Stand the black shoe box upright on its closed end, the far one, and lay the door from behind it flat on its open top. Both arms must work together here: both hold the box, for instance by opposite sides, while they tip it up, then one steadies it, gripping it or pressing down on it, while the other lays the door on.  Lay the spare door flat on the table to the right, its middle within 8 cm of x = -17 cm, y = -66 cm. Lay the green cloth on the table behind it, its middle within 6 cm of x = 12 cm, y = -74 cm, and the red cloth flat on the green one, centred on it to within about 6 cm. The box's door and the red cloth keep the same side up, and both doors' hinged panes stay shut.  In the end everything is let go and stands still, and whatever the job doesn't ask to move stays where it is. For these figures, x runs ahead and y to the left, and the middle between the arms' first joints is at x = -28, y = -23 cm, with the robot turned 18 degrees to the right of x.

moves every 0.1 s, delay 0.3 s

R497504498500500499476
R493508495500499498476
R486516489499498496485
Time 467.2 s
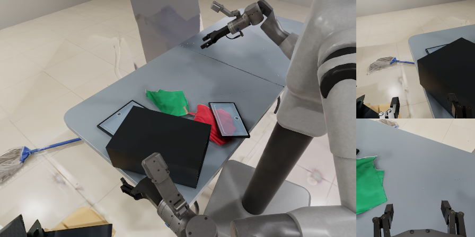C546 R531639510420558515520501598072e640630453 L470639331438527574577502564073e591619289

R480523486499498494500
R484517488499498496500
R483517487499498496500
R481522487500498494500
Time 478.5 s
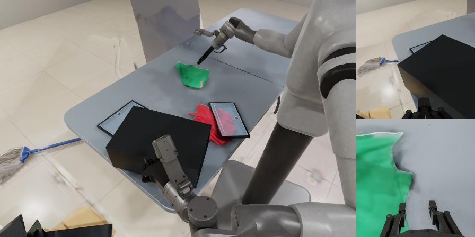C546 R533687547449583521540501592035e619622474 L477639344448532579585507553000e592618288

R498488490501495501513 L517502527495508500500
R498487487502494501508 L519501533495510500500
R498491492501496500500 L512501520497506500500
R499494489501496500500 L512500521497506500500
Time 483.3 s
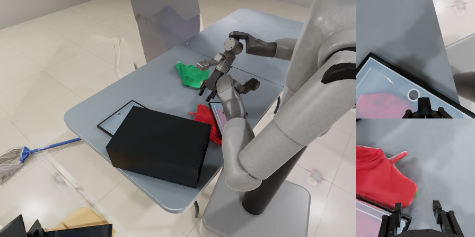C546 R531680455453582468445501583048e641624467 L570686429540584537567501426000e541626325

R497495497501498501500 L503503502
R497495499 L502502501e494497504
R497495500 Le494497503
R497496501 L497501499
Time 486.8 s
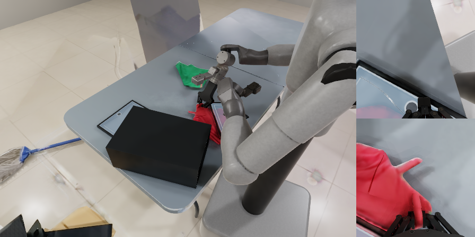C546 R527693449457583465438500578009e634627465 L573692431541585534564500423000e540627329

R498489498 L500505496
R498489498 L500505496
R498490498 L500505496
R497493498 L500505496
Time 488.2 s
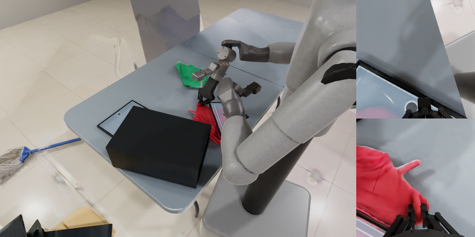C546 R527687449457583465438500578009e635626466 L573692431541585535564500423000e540627329

L500505496
L500505496
R499500503500501500492 L500504496
R498500506500503500492 L500503496
R495500516500506500492 L500503496
R493501522500508500492 L500503496
R491501529501510500492 L500503496
R490500531500511500492 L500503496
R489500534500512500492 L501502497
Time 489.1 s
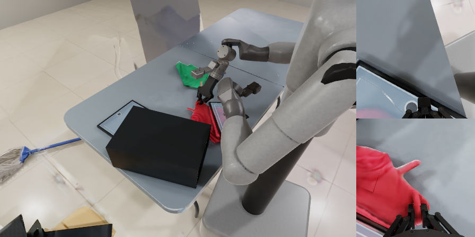C546 R525687453454583467442500581009e634626466 L573692431541585535564500423000e540627329

R489501535500512500492 L501502498
R488500535500512499492 L501502498
R488499536500513499492 L501502498
R491499524500508500492 L501502498
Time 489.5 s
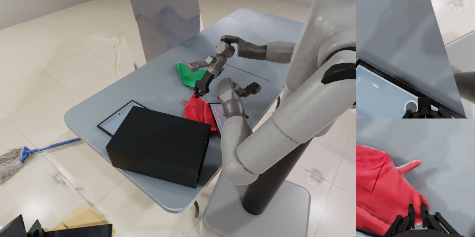C546 R521687465449583475455500589009e632626466 L573692430541585534564500424000e540627329

R491498525501508501492 L501502498
R488498532501511500492 L501502498
R492500524500509499492 L501502498
R494494524500508500492 L501501498
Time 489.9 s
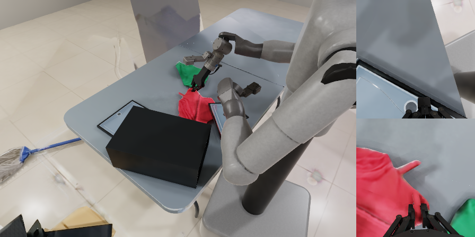C546 R517686477447583482468500595009e628627466 L573692430541585534564500424000e540627329

R496491530500510501492 L501501498
R497492527500509501492 L501501498
R501489523500507501492
R503483525500507501492
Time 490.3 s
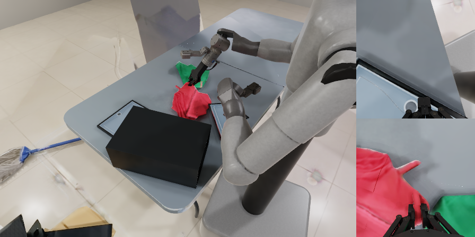C546 R514684488445583489481500598009e625626466 L573693430540585534564500424000e540627329

R504480529500508502492
R505479528500508502492
R507478528500508501492
R507477529500507502492
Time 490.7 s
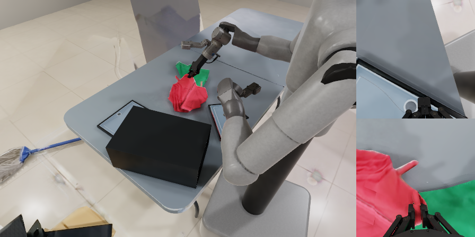C546 R514678499442581496492500600009e625626468 L573693430540585534565500424000e540627329

R504485519500505502492
R504485519500505501492
R505481523500506501492
R506476529501508502492
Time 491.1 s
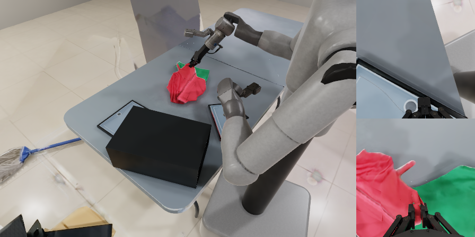C546 R516669510439580501502500600009e625624470 L573693430540585534565500424000e540627329

R504485518500505501492
R505488520500504501492
R507488528500506501492e495498503
R507489529500507501492e494499502
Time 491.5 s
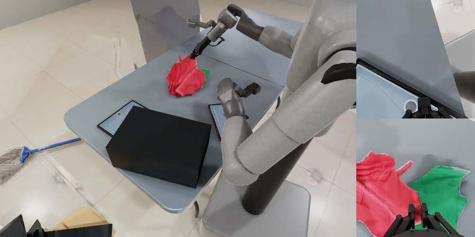C546 R518662518438578507511500599009e625623472 L573693430540585534565500424000e540627329

R505502526499505501492
R506514529500503501492
R507513524
R506518520
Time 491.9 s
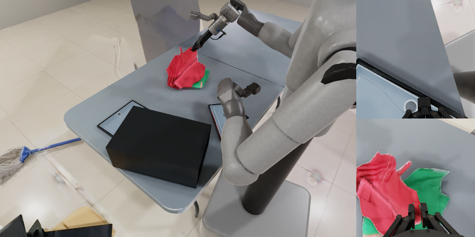C546 R520657528437577511518500598009e624622474 L573693430540585534565500424000e540627329

R505525521
R506527521
R505528519
R505531517
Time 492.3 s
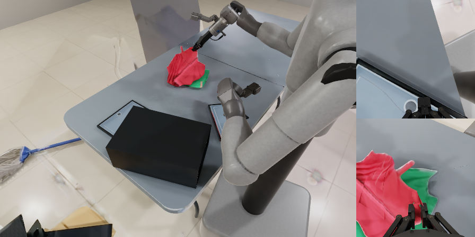C546 R521663538436576513519500598009e622621475 L573693430540585534565500424000e540627329

R505523510
R503521507
R501522508
R502524506
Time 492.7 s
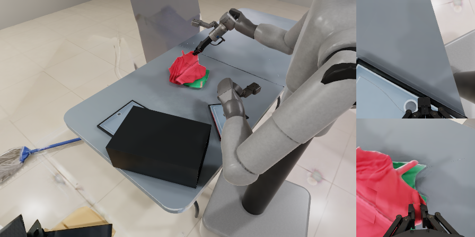C546 R523674545436576513520500598009e619619477 L573693430540585534565500424000e540627329

R501515502
R502512501
R501513503
R502513503
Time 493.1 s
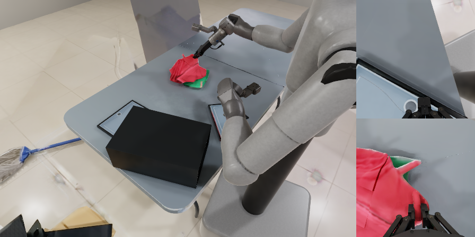C546 R524681548436576513520500598009e616618478 L573693430540585534565500424000e540627329

R502511502
R502510501
R501509501
R501509501
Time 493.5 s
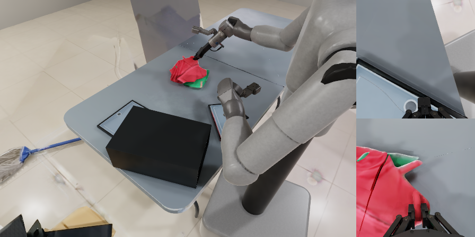C546 R524685549436576513520500598009e614617479 L573693430540585534565500424000e540627329

R501509501
R502508501
R501505500499500499528
R501504499500500499528
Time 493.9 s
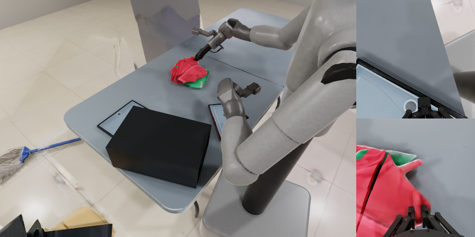C546 R524688550436576513520500598009e613616480 L573693430540585534565500424000e540627329

R501503499500500499521
R502503499500500499505
R502503498
R501503498
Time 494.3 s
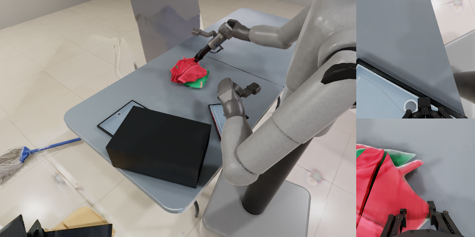C546 R524688551436576513520500598033e612615480 L573693430540585534565500424000e540627329

R501502499
hold
hold
hold
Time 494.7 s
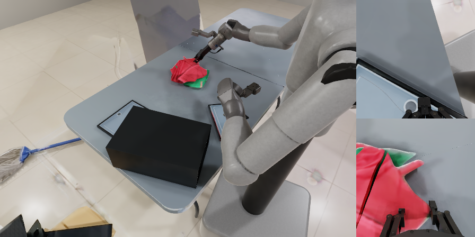C546 R524689551437576513520500598035e612616480 L573693430540585534565500424000e540627329

hold
hold
hold
hold
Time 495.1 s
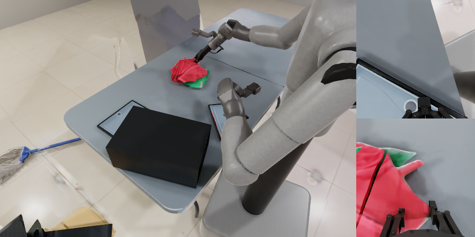C546 R524689550437576513520500598035e612616480 L573693430540585534565500424000e540627329

R500494501 L501497499
R500487502 L501492499
R501472502 L501480500
R502462501501498500500 L499470503
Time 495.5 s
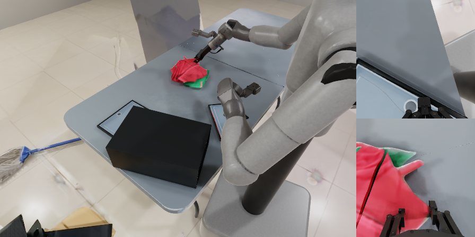C546 R525689550437577513520500598035e612616480 L573693430540585534565500424000e540626329

R504469488502494500534 L494469501504500502530
R506481474502491500534 L490473496506500504530
R507492475501493499522 L491481496505500503522
R507495475502492499506 L489487493506500504505
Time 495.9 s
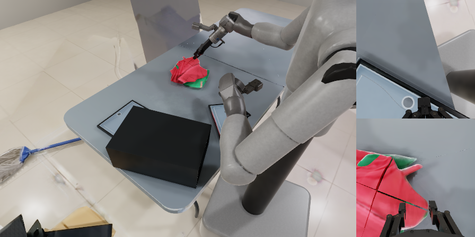C546 R525678549437577511518500598041e617616480 L573686428540585533565499424004e538625327

R507496468502490499500 L485490488508500505500e494489473
R508498464502490498500 L484491484508500506500e495487468
R505498477501493499500 L491493490505501504500
R505498477501493499500 L492493491506501503500
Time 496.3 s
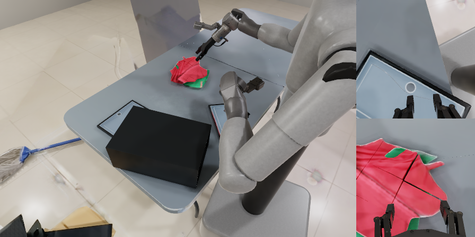C546 R528675538437578505506498600069e625619478 L569681424535585539565507424030e536623320

R507496470502491499500 L487492488508500505500
R508497464502489499500 L484494483508500507500
R506499477501493499500 L491494491506501504500
R505498477501493499500 L491493491505500503500
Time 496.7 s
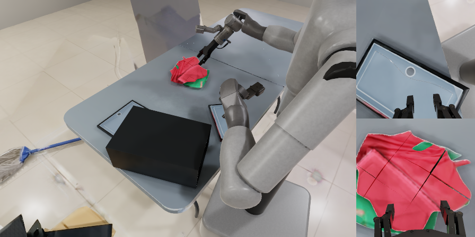C546 R530674527439579500495496600070e631621476 L564680418530584545564518425030e535618309

R507496470502491499500 L488491489508500505500
R508497464502490499500 L486493484508500506500
R506499477501493499500 L492495491505500504500
R506498477501493499500e513494504 L492494492506500504500
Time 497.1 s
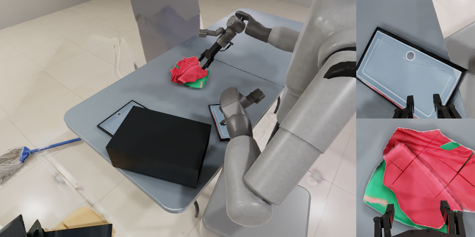C546 R532673515440580494483495598070e637621474 L558679412524582552562528427030e537613299

R506496470502491499500e516492505 L490491490509501506500
R508498463502489498500 L487493484508500507500
R505498476501493499500 L493494492505500504500
R506498476501493499500 L494494493505500503500
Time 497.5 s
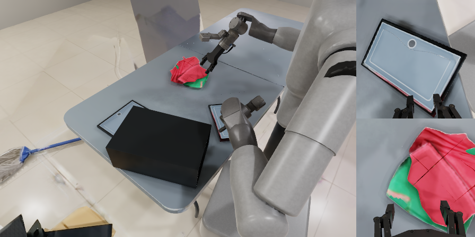C546 R535672504442581489472493596070e643620473 L554678406518579559560539430030e538607289

R507497469502491499500 L491491492508500505500
R508497463502489498500 L489494486508500506500
R506498476501493499500e508492507 L495495492505501504500
R505498476501493499500e508491509 L495495492505501504500
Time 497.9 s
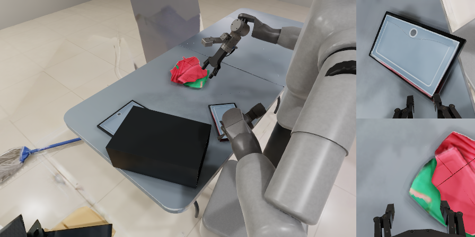C546 R537672492446582484461492592070e647619474 L549677401512575565557549434030e540599282

R508499470502490498500 L492492492508500506500
R508498463501488499500 L491494487508500506500
R505499478501493499500 L496496493505500503500
R505499477501492499500 L496497492504500503500
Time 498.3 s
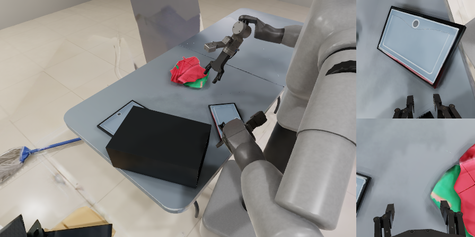C546 R540671481450584479450491586070e651616475 L546675396507570572552559438030e541592277

R506499469501489499500 L494493492508500506500
R507499465501488499500e500492510 L493495488508500506500
R507500465502488499500e498491511 L494496488507500505500
R507501465503487498500 L493495488508500506500
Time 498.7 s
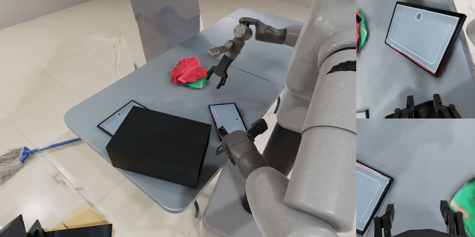C546 R543672470454585474439491579070e652615477 L543674391501563577548567444030e542586274

R506501466502488499500 L495495489508500506500
R506502467501488499500 L496496489507500506500
R507503465501486498500 L495494489508500506500
R506502468501487499500e487496510 L495495490508500505500
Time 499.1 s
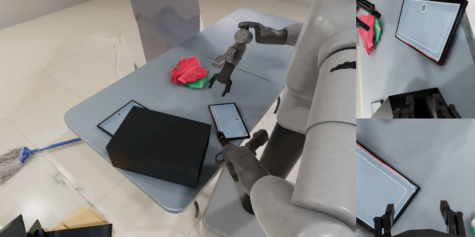C546 R546673455462587470427491567070e651613480 L539673386496554584541578452030e543581272

R505503467502487499500e485496510 L495496489508500506500
R507506467503486498500 L495495489508500507500
R505504469501487499500 L496496490507500505500
R505504469501487499500 L494495490507500506500
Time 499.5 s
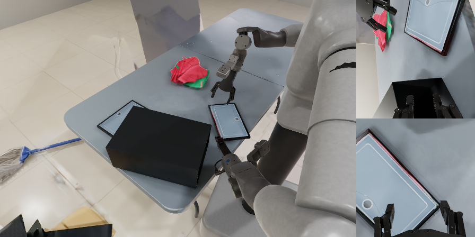C546 R549675442470589465416492553070e647613482 L537671381491544589533586461030e544579271

R506506467502486498500e477501505 L494494489509500507500
R505505470501487499500e477499507 L495496491508500505500
R504505472502487499500 L494497491507500505500
R506507468502486498500 L493494491509500507500
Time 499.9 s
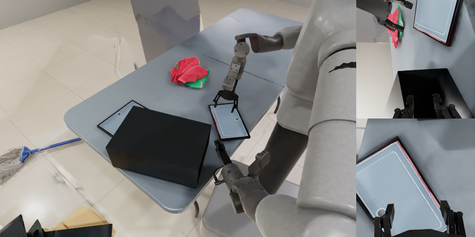C546 R552678430479591463407493536070e640614483 L535669375487533594524593471030e544579271

R505505469501488498500 L495495491508499506500e508510499
R505506470501488499500e471499501 L495496491508499506500e508510499
R506506470501487499500e468497502 L493494491508500506500
R505506475502487498500 L493496492507500505500
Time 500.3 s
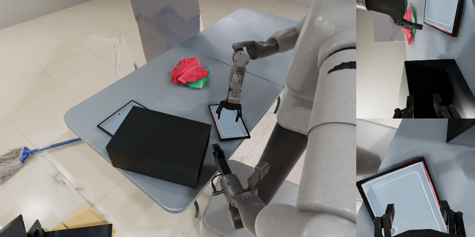C546 R554680417489592463402495518070e630615483 L532668370485521596515597481030e545582271

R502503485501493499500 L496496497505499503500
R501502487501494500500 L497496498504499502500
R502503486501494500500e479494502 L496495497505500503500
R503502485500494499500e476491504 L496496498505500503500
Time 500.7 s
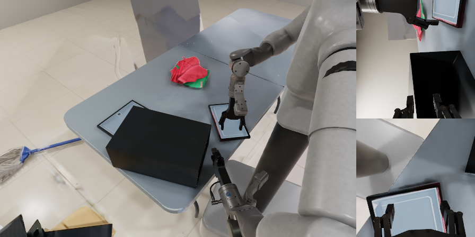C546 R557683407497593463400498501070e619615482 L530667366483511598508599490030e547585271

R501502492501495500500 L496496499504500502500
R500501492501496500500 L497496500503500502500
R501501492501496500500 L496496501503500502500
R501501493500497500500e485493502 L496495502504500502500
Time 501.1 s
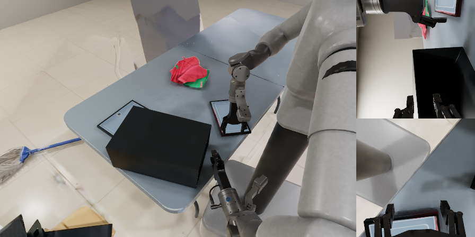C546 R558684402501593464400498494070e613614482 L529666363483506598504600494030e548587271

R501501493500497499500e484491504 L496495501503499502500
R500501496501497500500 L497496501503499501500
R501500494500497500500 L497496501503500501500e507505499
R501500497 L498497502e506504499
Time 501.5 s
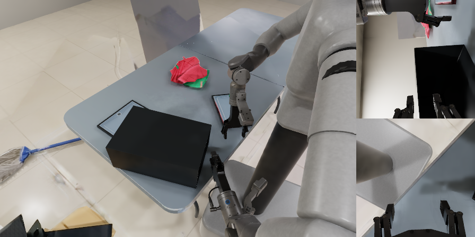C546 R559685398503594465401499489070e608613482 L529666362483503598501600497030e548588272

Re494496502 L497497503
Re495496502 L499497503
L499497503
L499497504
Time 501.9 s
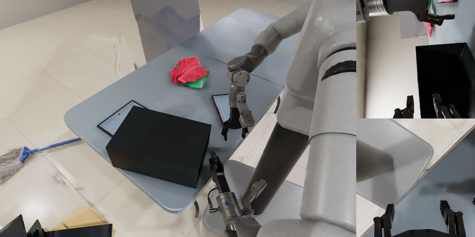C546 R559685397504594465401499486070e606612481 L528666362483502598500600498030e550589271

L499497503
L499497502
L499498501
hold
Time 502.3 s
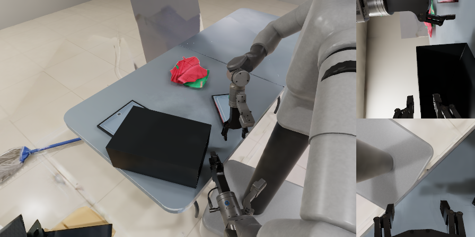C546 R559685397504594465401499486070e605611482 L528665362483501598500600499030e550589271

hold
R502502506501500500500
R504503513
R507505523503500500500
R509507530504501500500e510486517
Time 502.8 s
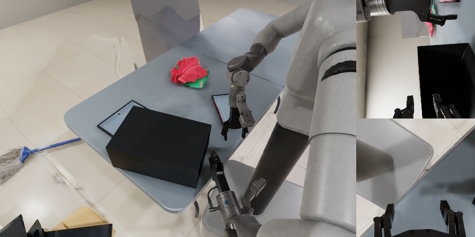C546 R559686397504594466401499486070e605611483 L528665362483501598500600499030e550589271

R509506528503500500500e509485517
R508510526503500500500
R507515524503500500500
R502516522502502500500
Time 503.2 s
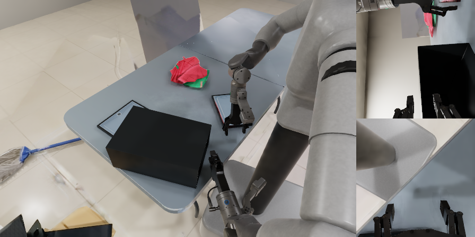C546 R562688407504595469401500487070e609608487 L528665362483501598500600499030e550589271

R496514520500505500500
R491507525500509500500
R488503532500511500500
R490502524501507500500
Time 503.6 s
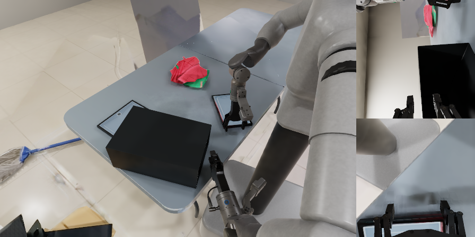C546 R563693416503596472401500489070e613605491 L528665362483501598500600499030e550589271

R491502525501508500500
R489501532501511500500
R492502527501508500500
R493502525501508500500
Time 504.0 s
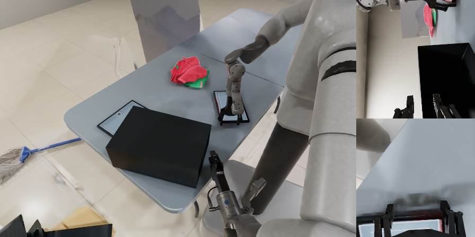C546 R559694426500596471400500500070e617603493 L528665362483501598500600499030e550589271

R493501531500512499500
R494501527501509499500
R495502527501509500500
R495502532500512500500
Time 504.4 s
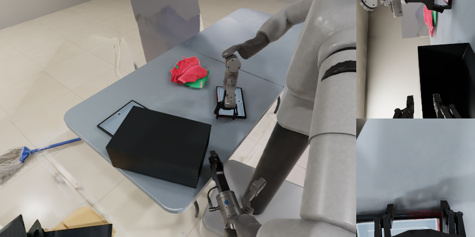C546 R556694436496596471401500513070e621601495 L528665362483501598500600499030e550589271

R497502527501509500500
R499502527501509500500
R499501532500512500500
R500502527501509499500
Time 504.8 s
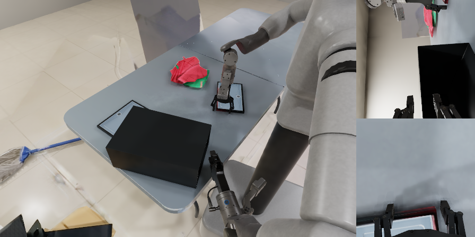C546 R553694447492596472404500527070e625598497 L528665362483501598500600499030e550589271

R501502526501508499500
R502501532500511500500
R502502528501509500500e512499500
R504501524501508499500e512500499
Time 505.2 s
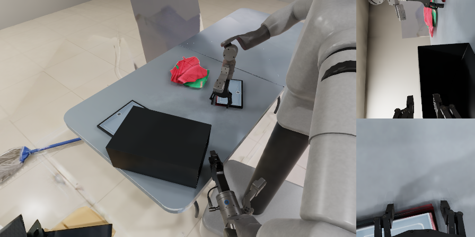C546 R552694457489596473408500540070e629596498 L528665362483501598500600499030e550589271

R505501523500509499500
R506501526500509500500
R504501515500505500500
R504502512501504500500
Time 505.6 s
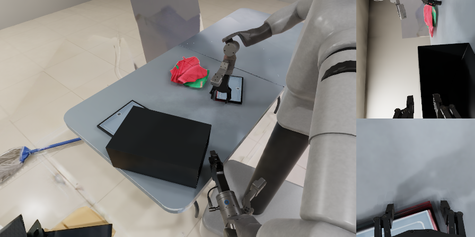C546 R553694468485596475414500551070e633595498 L528665362483501598500600499030e550589271

R503501512500505500500
R504501513500505499500
R503501512501503499500
R503501509501503500500
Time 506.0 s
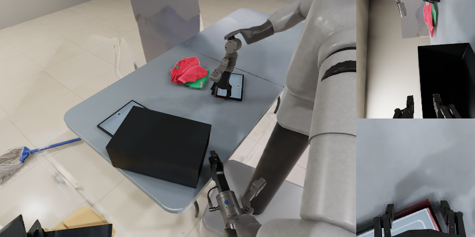C546 R554694474483596476419500558070e636594499 L528665362483501598500600499030e550589271

R503501509500503500500
R503501508500503500500
R502501508
R502501507500502499500
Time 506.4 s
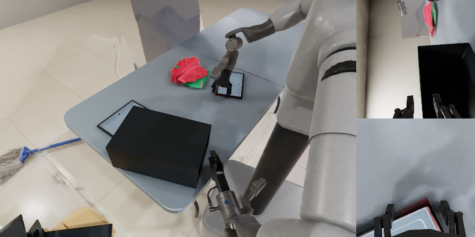C546 R555694478482596478421500562070e637593499 L528665362483501598500600499030e550589271

R502501505
R501501503
R501501502
R501501502
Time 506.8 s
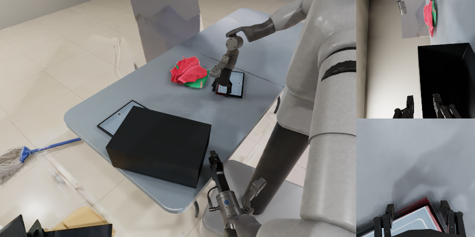C546 R556694480482596478423500564070e638592499 L528665362483501598500600499030e550589271

R501501502
R501501502
R501501501
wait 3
R501493500
R500486500
R495473487500497505460
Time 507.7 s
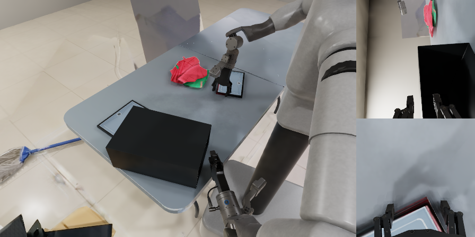C546 R556694480482596478423500564070e638592499 L528665362483501598500600499030e550589271

R490465476500495509460
R489464462501493512473
R488465454501491515492
R489466448500490516500
